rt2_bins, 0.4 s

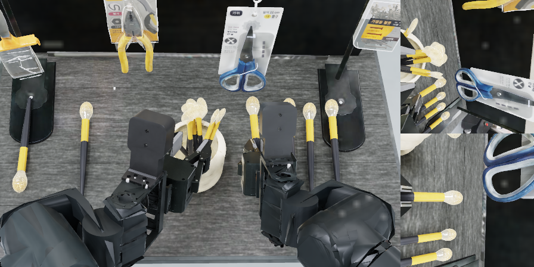R 558 -79 61, 74 6 -67, 7 -100 -1, 12. L 509 36 158, 80 -35 -49, -33 -93 12, 36. Camera 153 29 875, 47 -1 -88, 3 -100 3

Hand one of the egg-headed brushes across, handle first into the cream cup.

0 90 124 185 146 54 165 255 115 103 176 67 172 88 166
